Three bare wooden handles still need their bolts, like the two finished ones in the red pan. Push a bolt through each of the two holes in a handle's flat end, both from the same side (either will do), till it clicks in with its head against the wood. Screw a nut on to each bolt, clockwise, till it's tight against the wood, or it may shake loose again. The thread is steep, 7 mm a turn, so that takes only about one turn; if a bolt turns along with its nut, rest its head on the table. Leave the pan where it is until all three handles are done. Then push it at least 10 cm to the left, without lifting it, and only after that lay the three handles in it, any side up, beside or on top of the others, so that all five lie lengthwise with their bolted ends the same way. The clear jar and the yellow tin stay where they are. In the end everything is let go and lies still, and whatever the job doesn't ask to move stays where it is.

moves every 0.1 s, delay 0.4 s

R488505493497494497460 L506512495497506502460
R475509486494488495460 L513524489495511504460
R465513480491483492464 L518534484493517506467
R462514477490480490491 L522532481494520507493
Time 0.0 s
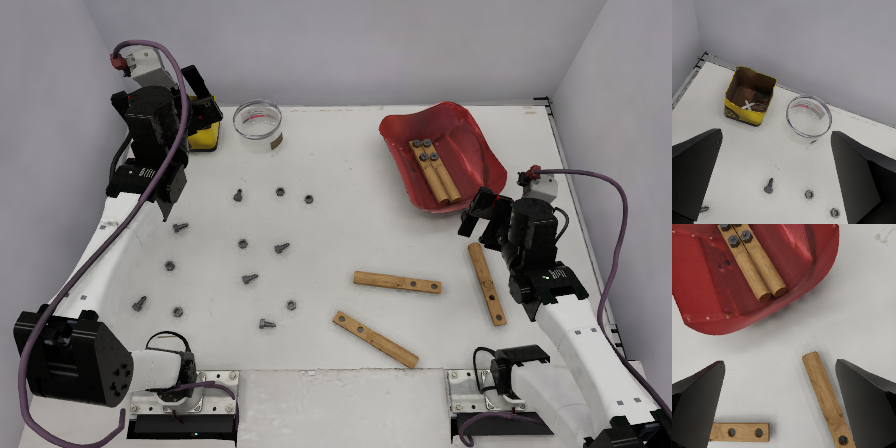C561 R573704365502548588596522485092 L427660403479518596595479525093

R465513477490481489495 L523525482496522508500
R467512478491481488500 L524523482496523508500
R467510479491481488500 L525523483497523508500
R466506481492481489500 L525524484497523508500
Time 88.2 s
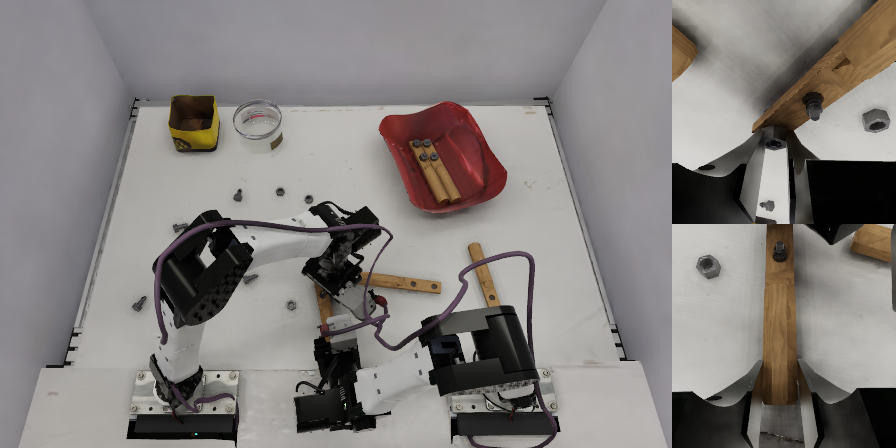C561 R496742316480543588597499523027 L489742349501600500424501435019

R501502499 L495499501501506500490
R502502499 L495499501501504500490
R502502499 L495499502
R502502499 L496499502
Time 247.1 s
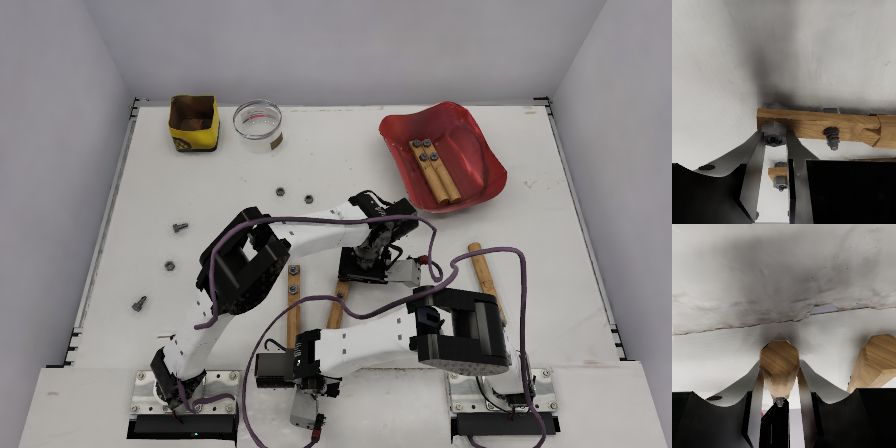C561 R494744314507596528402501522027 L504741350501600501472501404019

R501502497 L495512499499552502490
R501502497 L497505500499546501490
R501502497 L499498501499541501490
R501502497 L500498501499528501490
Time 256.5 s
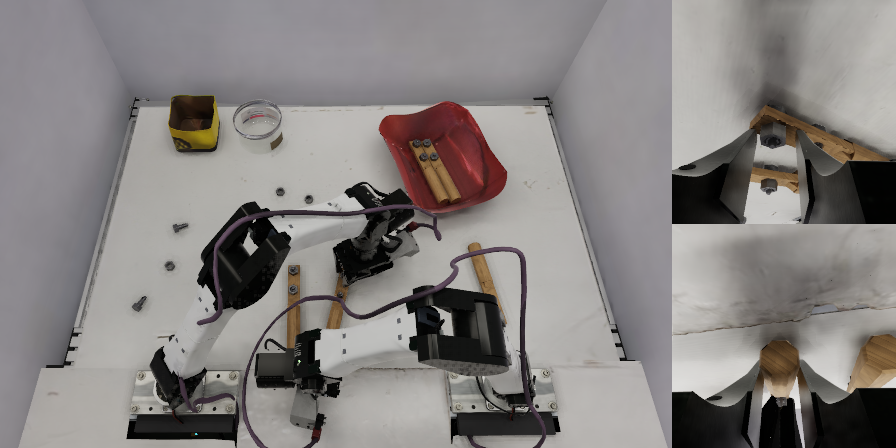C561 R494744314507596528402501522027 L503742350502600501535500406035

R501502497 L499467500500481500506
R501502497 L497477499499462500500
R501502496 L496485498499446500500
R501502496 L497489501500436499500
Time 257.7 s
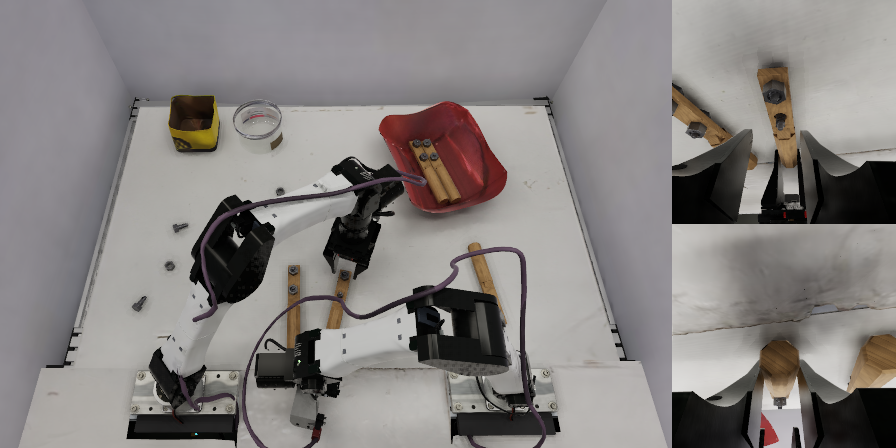C561 R494744314507596528402501522027 L502731349498600498600501491042

R501502496 L487499545504461498500
R501502497 L483501548503467499500
R501502497 L484503548503471500500
R501502497 L486505547503473500500
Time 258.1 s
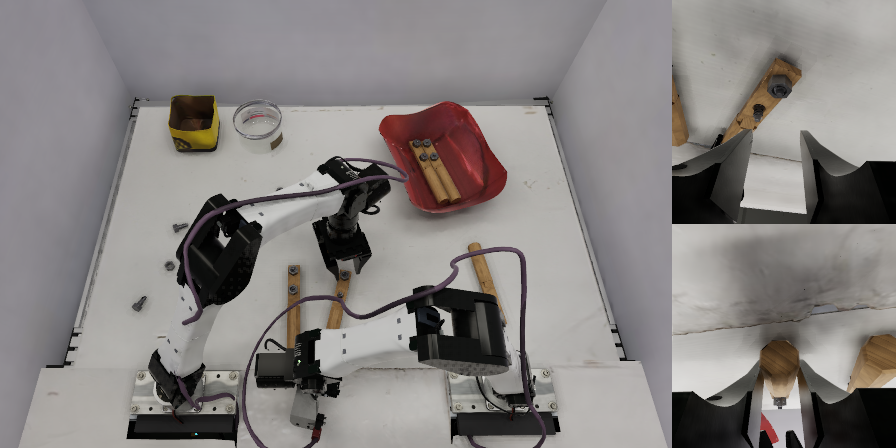C561 R494744314507596528402501522027 L502731351499600497592502540042

R501502496 L485509545501474501500
R501502496 L481511544500474502500
R501502497 L480510545500474502500
R501502497 L479509543500474503500
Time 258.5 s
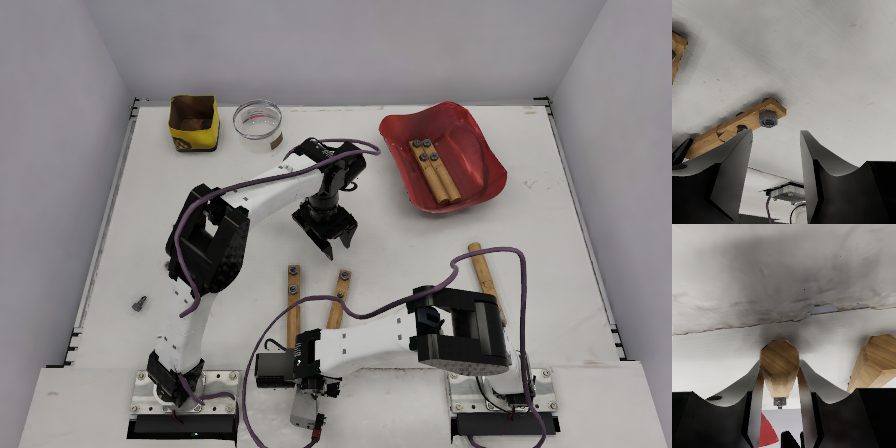C561 R494744314507596528402501522027 L496730365502600499574500567042

R501502496 L478508541499474503500
R501502496 L478509540499475503500
R501502497 L477509540498474503500
R501502497 L476510537498475504500
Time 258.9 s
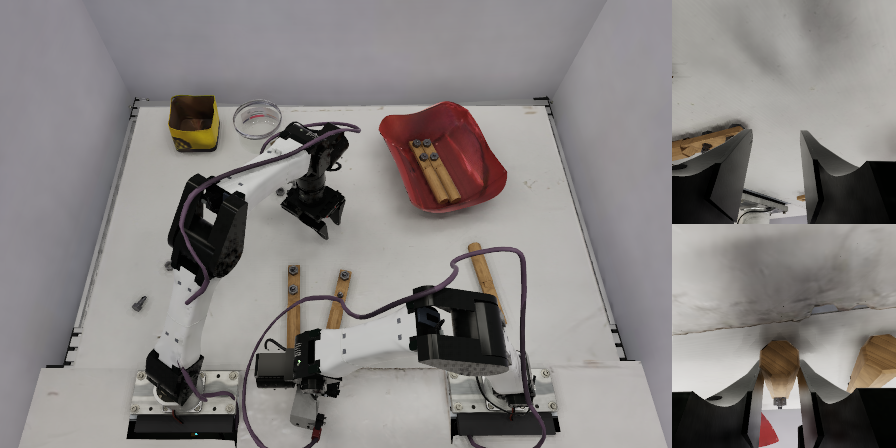C561 R494744314507596528402501522027 L491733378502600500555499584042

R501502497 L481509526498481504500
R501502496 L483508520498484504500
R501502497 L484507517498486504500
R501502497 L485507519498486504500
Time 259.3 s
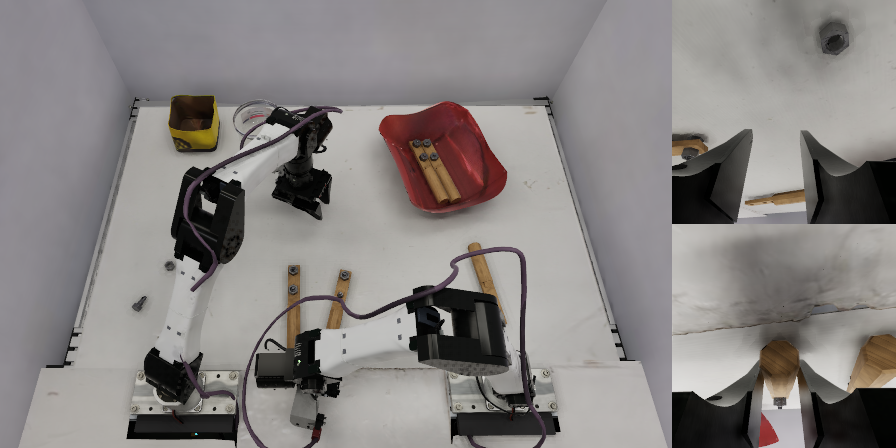C561 R494744314507596528402501522027 L486734391502600500532499595042

R501502496 L483508518498487504500
R501502496 L484508511498491504500
R501502497 L487511505498494504500
R501502497 L489512503498496504500
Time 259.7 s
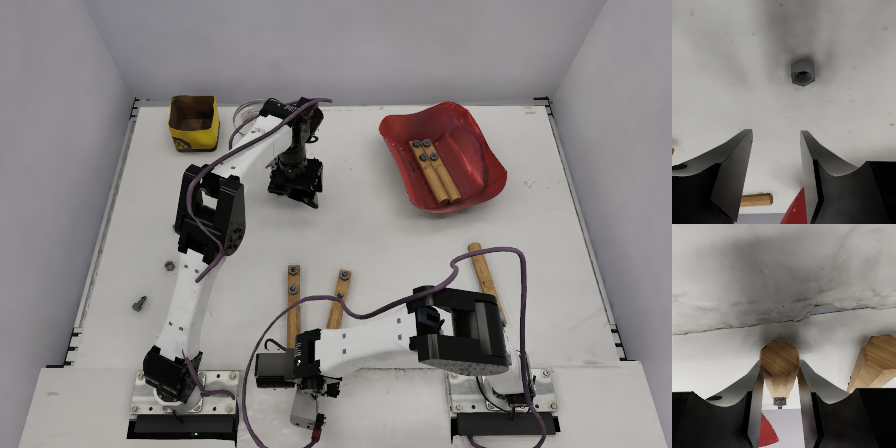C561 R494744314507596528402501522027 L484735398502600500518500598042

R501502497 L491514504499497503500
R501502496 L491516505499497503500
R501502496 L490516506499497503500
R501502497 L490517507500497503500
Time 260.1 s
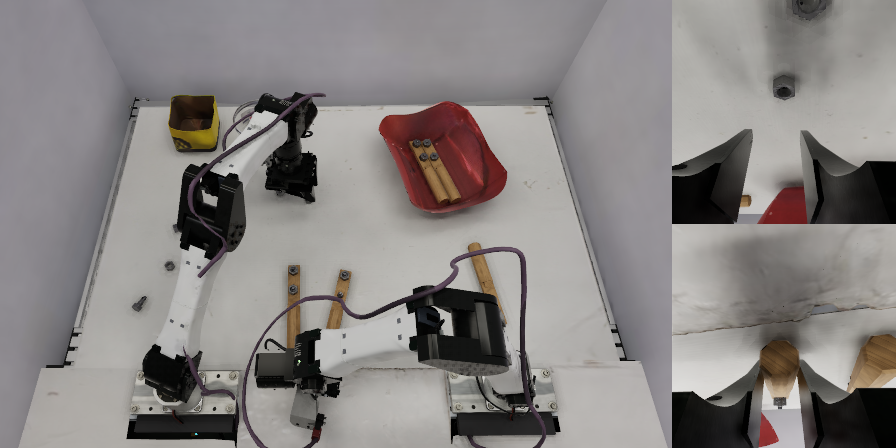C561 R494744314507596528402501522027 L482736400502600499511501599042

R501502497 L492515507500497503500
R501502496 L493512506501498503500
R501502496 L493510505501499503500
R501502497 L494508505
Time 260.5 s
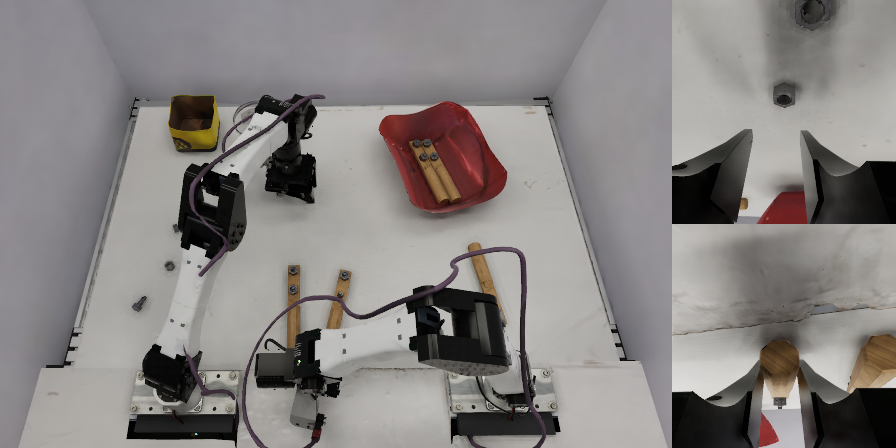C561 R494744314507596528402501522027 L481738400501600497509503600042

R501502497 L493508505
R501502497 L493508505
R501502497 L494508505
R501502496 L495506504
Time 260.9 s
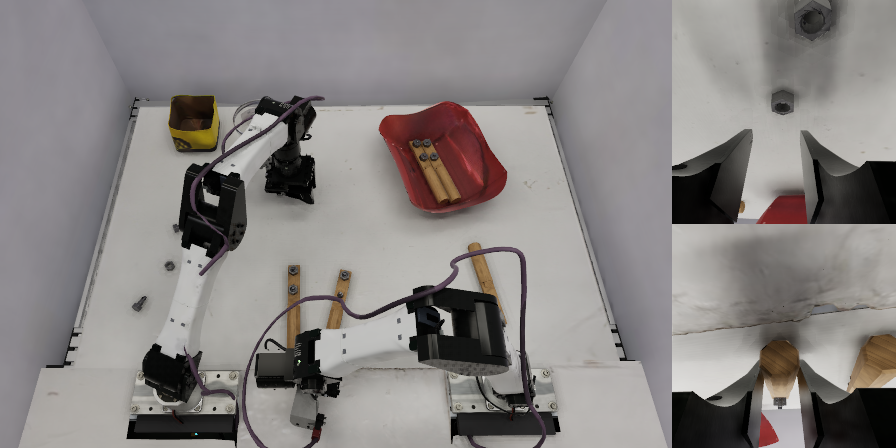C561 R494744314507596528402501522027 L481739401501600497508503600042

R501502496 L497503503
R501502497 L499499502
R501502497
R501502497 L501498500
R501502497 L501498500
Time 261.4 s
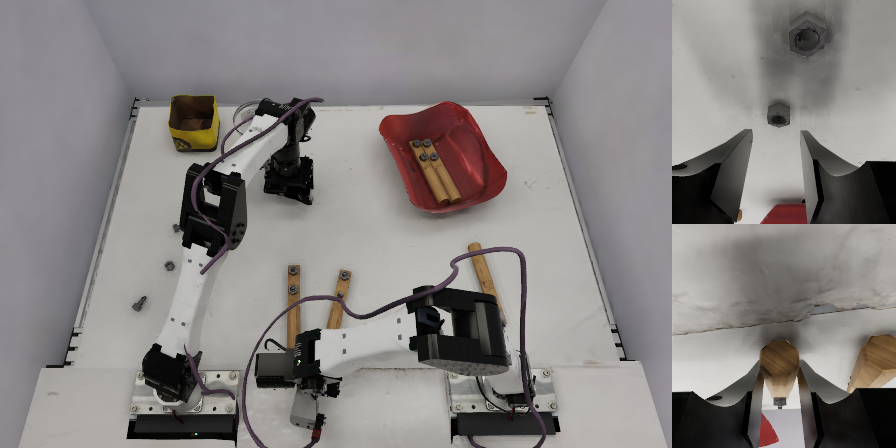C561 R494744314507596528402501522027 L479741402498600497508503600042

R501502496 L501498500
R501502497 L501498500
R501502497
R501502497
R501502496
R501502496
R501502496
R501502496
R501502497
R501502497
R501502496
R501502497
R501502497 L504502499
R501502497 L507505499500499499500
R501502496 L506505499
R501502497 L506508498
R501502497 L505511497
R501502496 L505514496
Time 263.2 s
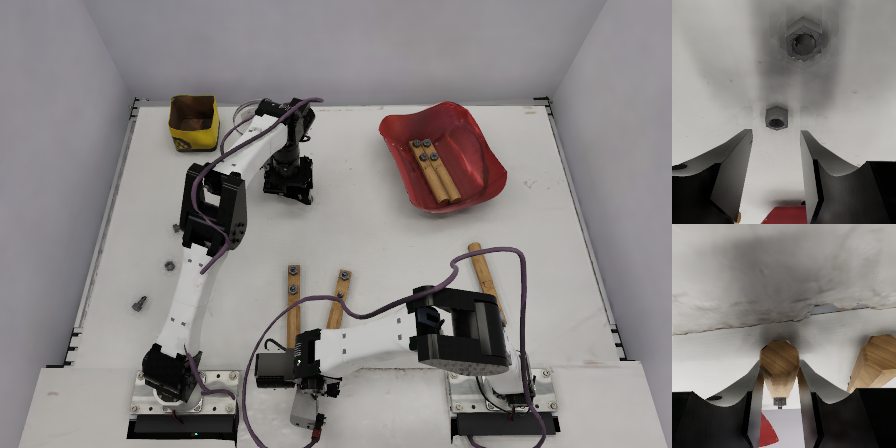C561 R494744314507596528402501522027 L479741402498600498507502600042

R501502496 L504517494
R501502497 L503519492
R501502497 L503521492
R501502496 L503518492
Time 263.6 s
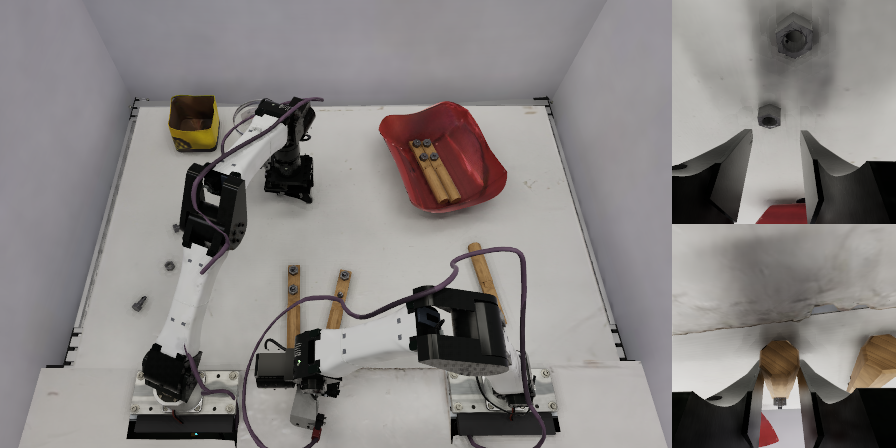C561 R494744314507596528402501522027 L480741404499600500506500600042

R501502496 L503515493
R501502497 L503514491
R501502497 L503514491497500500500
R501502497 L502514490497500500500
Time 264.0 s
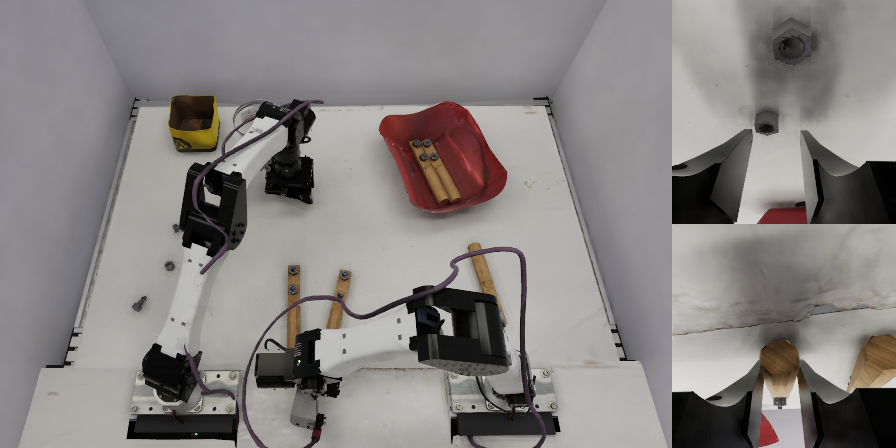C561 R494744314507596528402501522027 L480743404499600501506499600042

R501502497 L502513490497500500500
R501502497 L503507493
R501502496 L504502497
R501502496 L503502497
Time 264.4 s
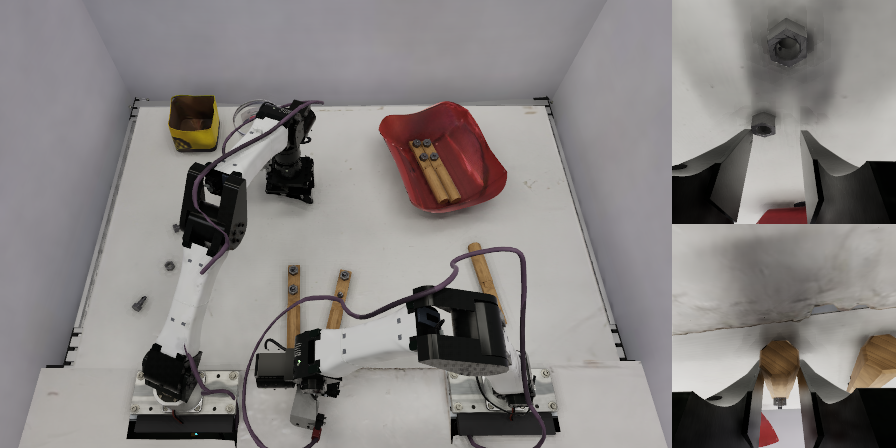C561 R494744314507596528402501522027 L480745404499600500506500600042

R501502497 L503502497499501500460
R501502497 L503502497499501500460
R501502496 L502502497499501500471
R501502496 L500502497499500500482
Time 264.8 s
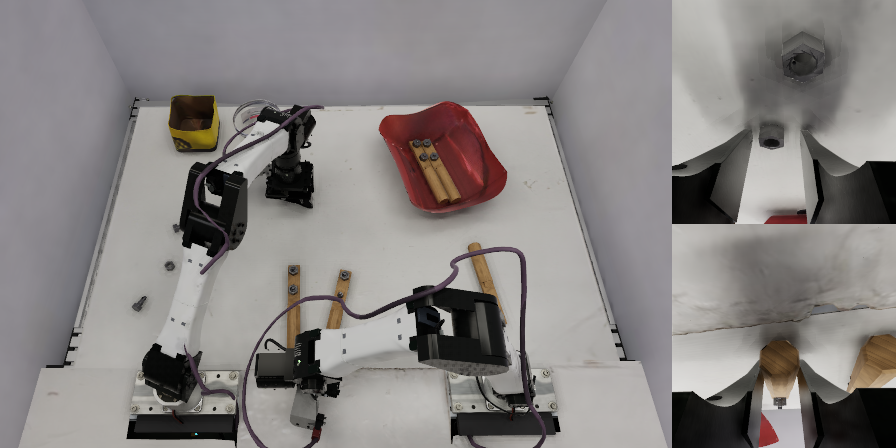C561 R494744314507596528402501522027 L479746403499600499506501600042

R501502496 L498502498499500501482
R501502497 L497502499499500501482
R501502497 L497502499
R501502496 L497502499
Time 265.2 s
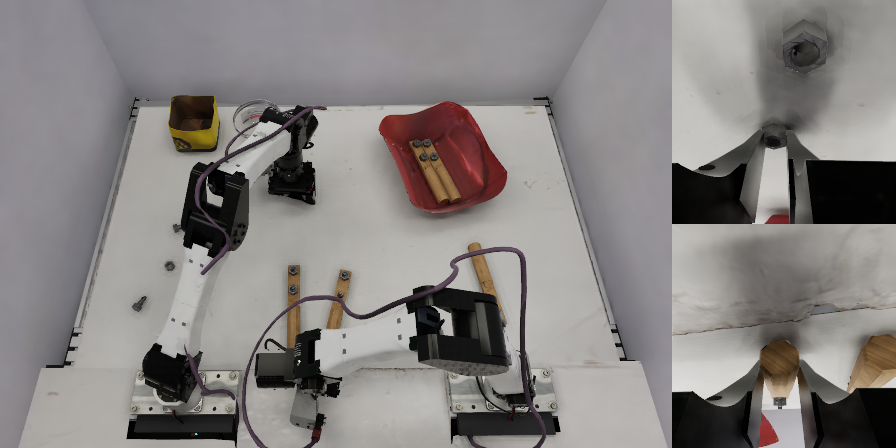C561 R494744314507596528402501522027 L481747402500600499506501600019

R501502496 L497502499
R501502497 L497502499
R501502497 L497502499
R501502496 L497502499
R501502496 L498502499
R501502497 L498502499
R501502497 L499502499
R501502497 L499502499
R501502496 L499502499
R501502497 L499501499
R501502497 L499501499
R501502496 L499501499
R501502496 L499501499
R501502496 L498501499
R501502497 L499502499
R501502497
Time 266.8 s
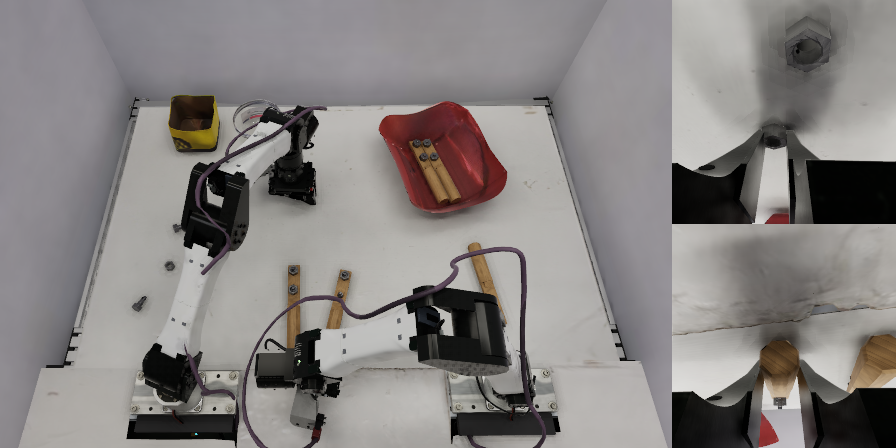C561 R494744314507596528402501522027 L481747402500600499506501600019

R501502496
R501502497 L499501499
R501502497
R501502496 L499501499
R501502497 L499501499
R501502497 L499501499
R501502496
R501502496 L499487499
R501502497 L499472498
R501502496 L503466487500501500490
R501502496 L508461479502503499490
R501502497 L514464469504505497490
R501502497 L520460464506507495490
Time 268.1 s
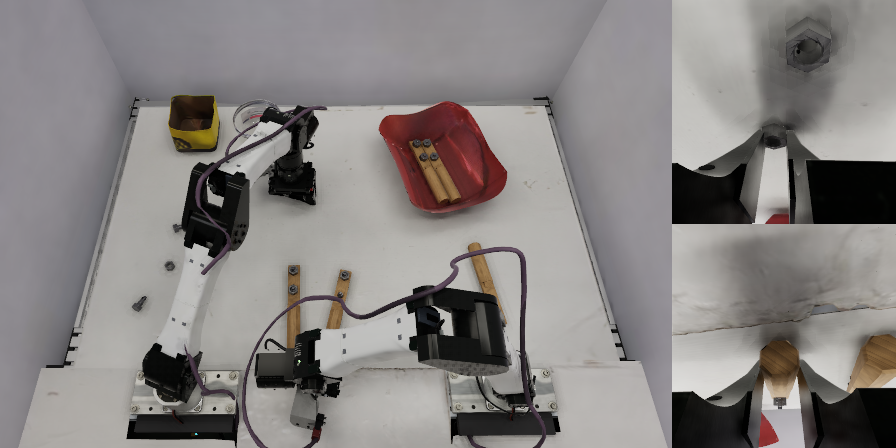C561 R494744314507596528402501522027 L480746401498600496506504600019

R501502497 L525461466509508494490
R501502497 L527463473512507492490
R501502496 L527467476512506491490
R501502496 L526469476511506491490
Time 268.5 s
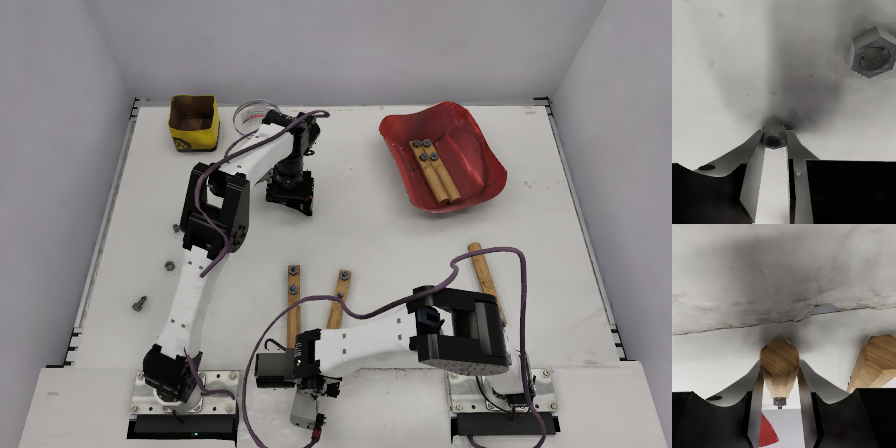C561 R494744314507596528402501522027 L480745388493599488510513599019

R501502496 L527470476511506491490
R501502497 L528471474511506491490
R501502497 L528472472510506491490
R501502496 L528472472510505491490
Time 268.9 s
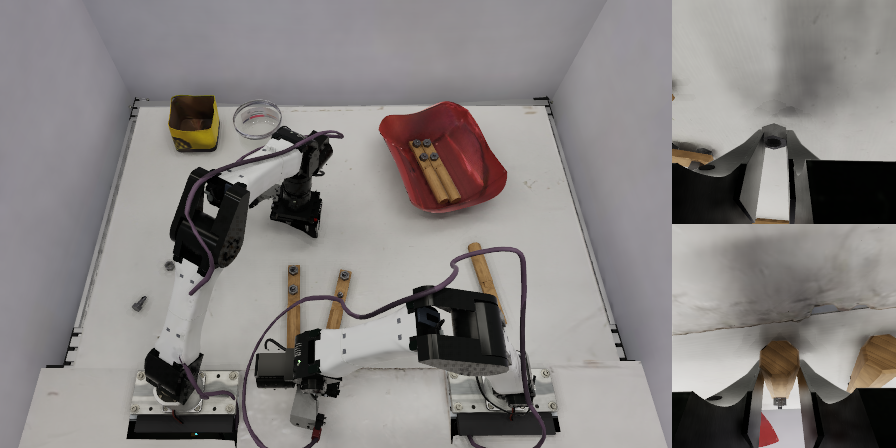C561 R494744314507596528402501522027 L484741374492599489519513597019

R501502496 L527472472510505491490
R501502497 L526474471509505491490
R501502497 L526474469509505491490
R501502496 L526475471508504490490
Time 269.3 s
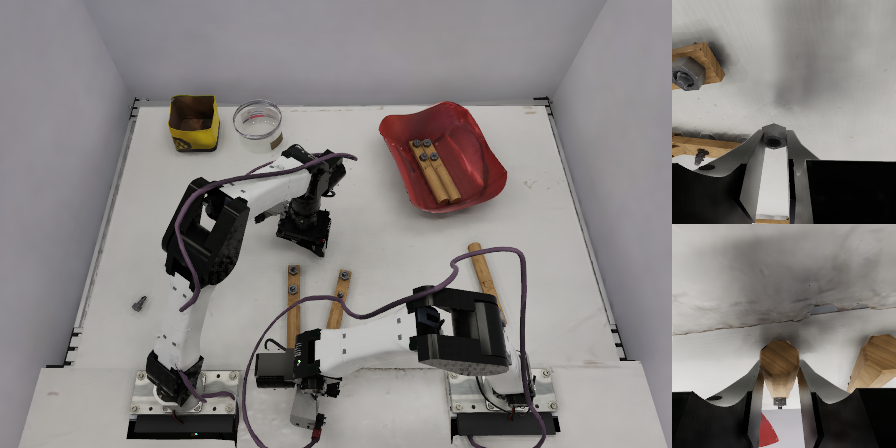C561 R494744314507596528402501522027 L489739361491599490527512596019

R501502496 L522477482508502490490
R501502496 L521479486507502490490
R501502497 L520480489507501490490
R501502497 L519481488506502491490
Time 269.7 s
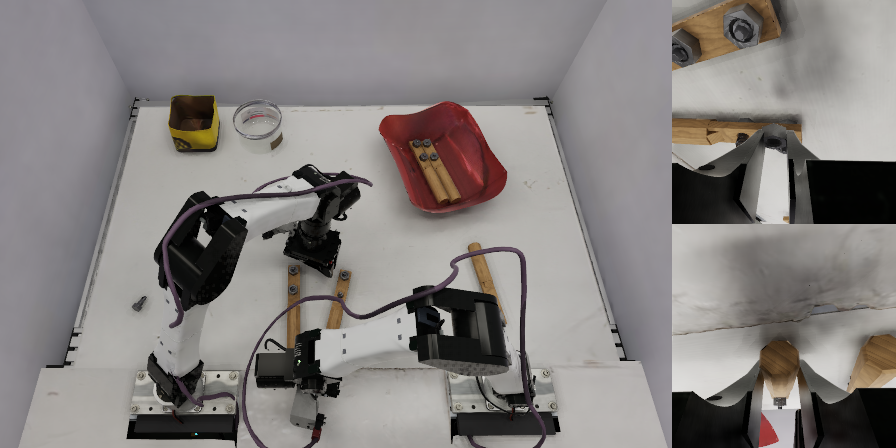C561 R494744314507596528402501522027 L493737348490599492535510593019

R501502497 L519480488506502491490
R501502496 L518480494506501490490
R501502496 L514485499506499490490
R501502497 L513488503506499490490
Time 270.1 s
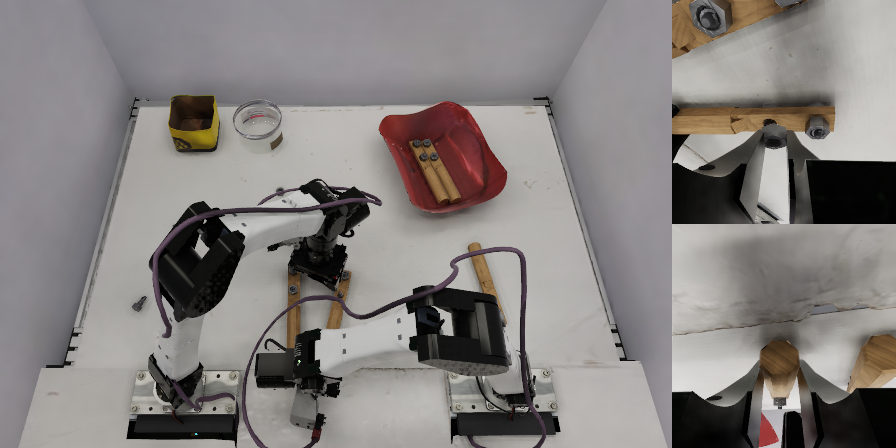C561 R494744314507596528402501522027 L495736342490599494538510592019

R501502497 L514491504506499490490
R501502496 L515491504506499490490
R501502496 L516492504506500490490
R501502497 L515493503505500491490
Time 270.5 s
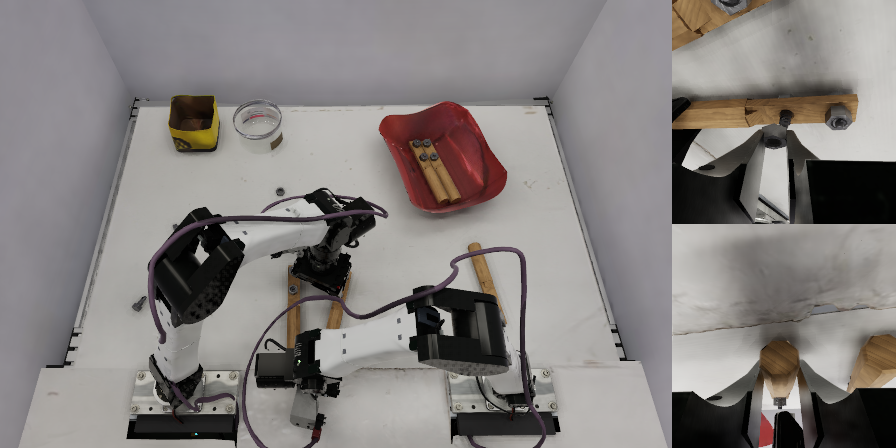C561 R494744314507596528402501522027 L496737338490599494539509592019

R501502497 L516493504505500491490
R501502497 L515493504505500491490
R501502497 L515493504505500491490
R501502496 L515493503505500491490
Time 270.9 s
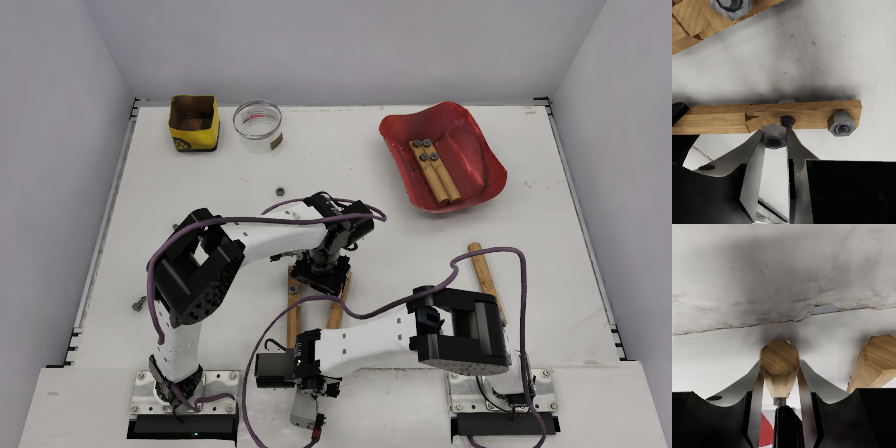C561 R494744314507596528402501522027 L496738338491599495539508592019

R501502496 L515492504504500491490
R501502496 L515493504504500491490
R501502497 L515492504504500492490
R501502497 L515493503504500492490
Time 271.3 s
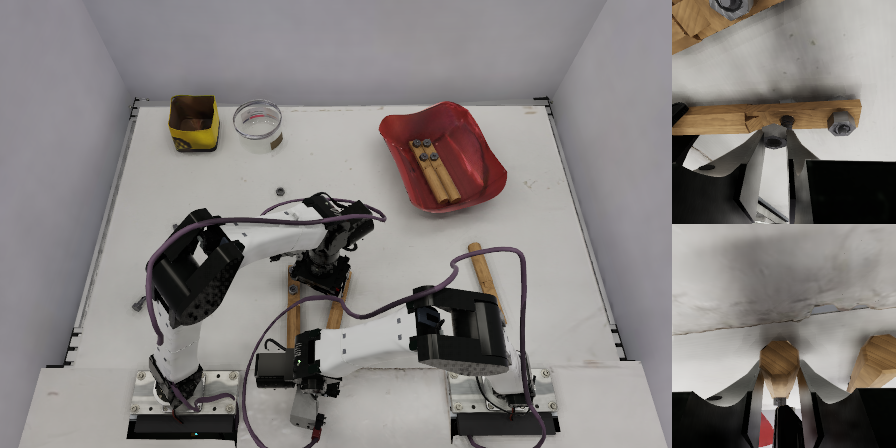C561 R494744314507596528402501522027 L496738338492600495539508592019

R501502496 L515493504504500492490
R501502496 L515488504504500492490
R501502496 L515483504504500492490
R501502497 L515485504504500492490
R501502497 L515487503504500492490
R501502497 L515487504504500492490
R501502496 L515487504504500491490
R501502496 L515487504504500491490
R501502497 L515487503504500491490
R501502497 L515487504504500492490
R501502496 L515487504504500492490
R501502496 L514487504504500492490
R501502497 L511488503503500493490
R501502497 L507490503502499495490
R501502497 L503495500
R501502497
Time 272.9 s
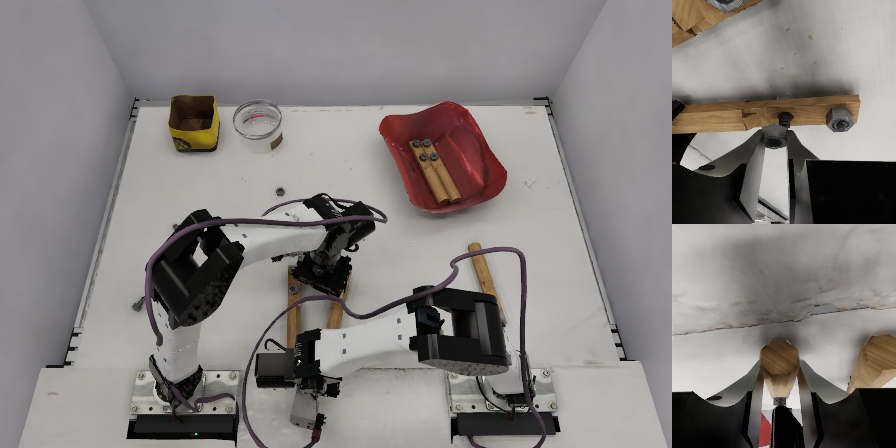C561 R494744314507596528402501522027 L498737339494600497539505592019

R501502496 L498503498
R501502496 L498503499
R501502497 L498503499
R501502497 L498502499
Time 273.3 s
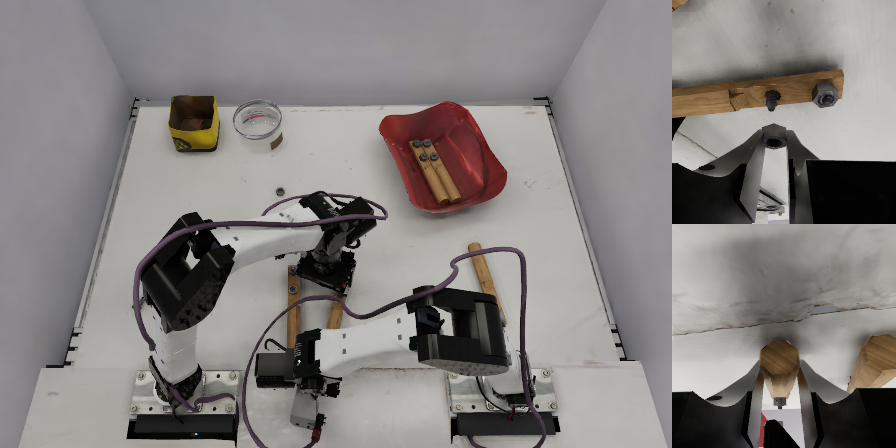C561 R494744314507596528402501522027 L500734340499600500539500592019

R501502496 L498502499
R501502496 L498502499
R501502496 L498502499
R501502497 L498502499
R501502497 L498502499
R501502496 L498502499
R501502496 L498502499
R501502497 L498502499
R501502497 L498502499
R501502496 L498502499
R501502496 L496505500
R501502497 L494508502
R501502497 L492509502
R501502496 L494508504500501500490
R501502496 L498505507
R501502497 L502503509502502498490
R501502497 L503504508502502497490
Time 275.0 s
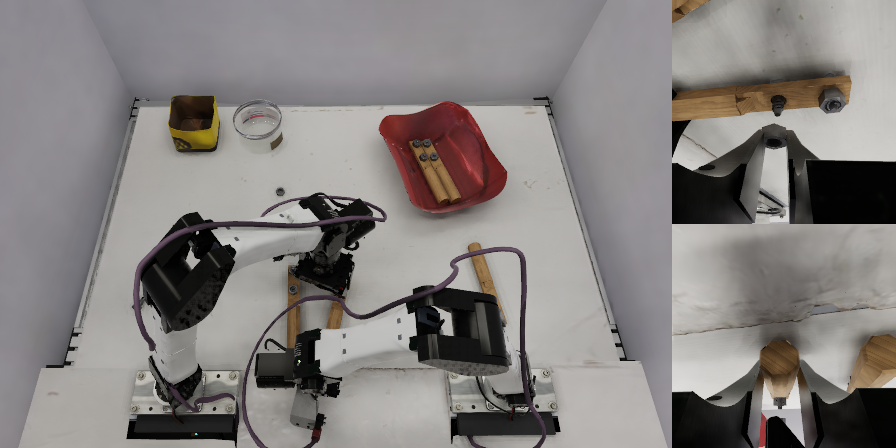C561 R494744314507596528402501522027 L498736338496600498539503592019

R501502496 L504506507502501497490
R501502496 L504508507502501497490
R501502496 L505506507502501498490
R501502496 L505504507502501498490
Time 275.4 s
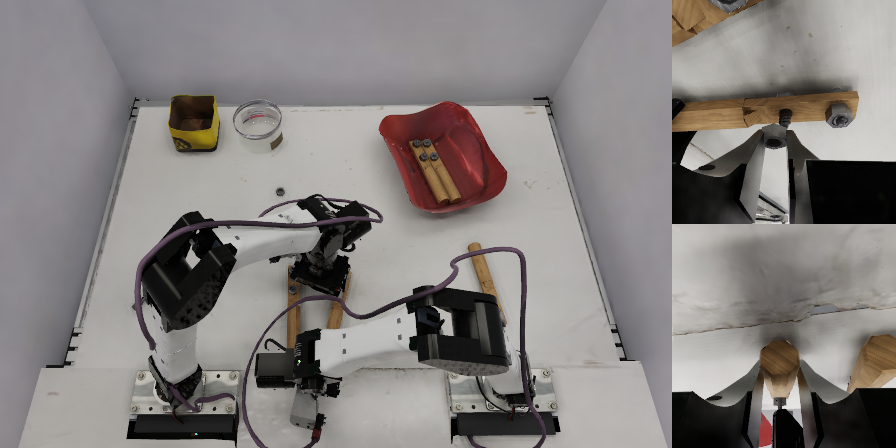C561 R494744314507596528402501522027 L497737338496600498539504592019

R501502497 L505504507502501498490
R501502497 L505504507502501498490
R501502496 L505504507502501498490
R501502496 L505504507502501498490
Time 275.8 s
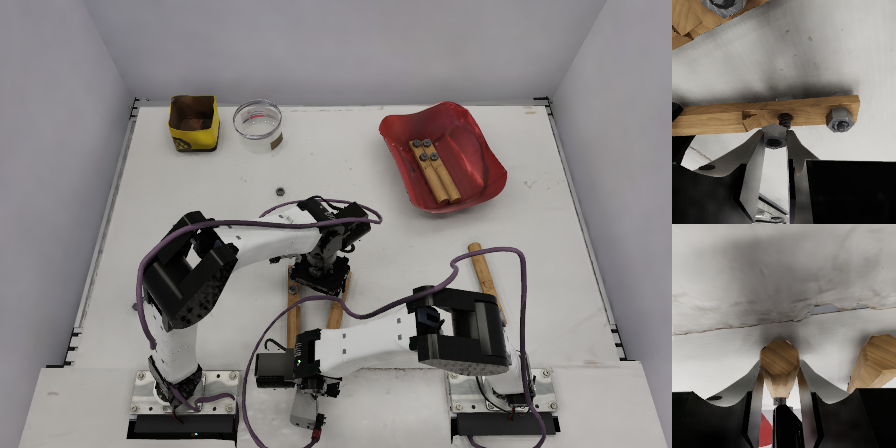C561 R494744314507596528402501522027 L497738338496600497539504592019

R501502497 L505504507502501498490
R501502497 L504504506
R501502496 L504504505
R501502496 L504504506
R501502496 L507504509
R501502497 L510504513
R501502497 L510504513
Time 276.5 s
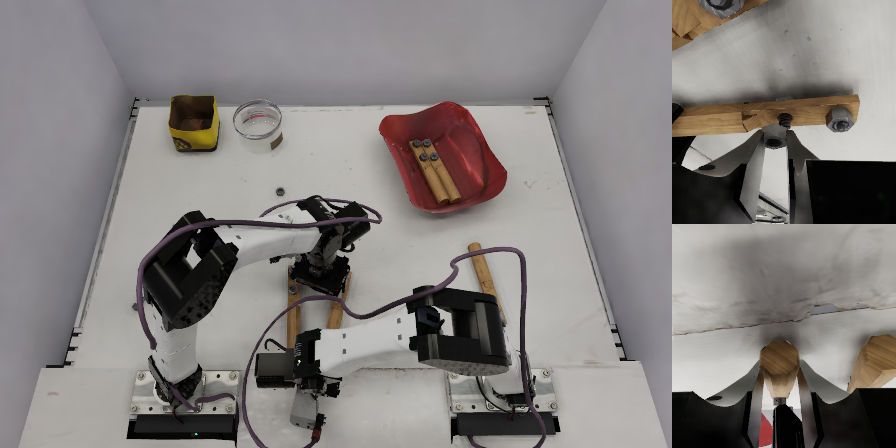C561 R494744314507596528402501522027 L497738338497600497540504592019

R501502496 L510504512
R501502496 L509505512503499497490
R501502496 L509506512504499497490
R501502497 L509508512504499497490
R501502497 L509509512504499497490
